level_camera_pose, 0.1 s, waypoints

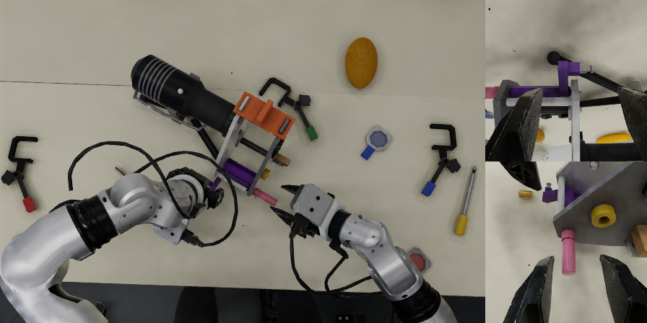R 67 742 123, -74 50 44, 49 -4 87, 34. L -68 740 150, 21 91 36, -86 -1 51, 58. Camera 840, 0 97 25, 100 0 0
R517686281426550544549496587034 L483685288521591536414499551058

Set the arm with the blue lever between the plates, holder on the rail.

R521682280425553540538485591034 L483685288521591536414500551059
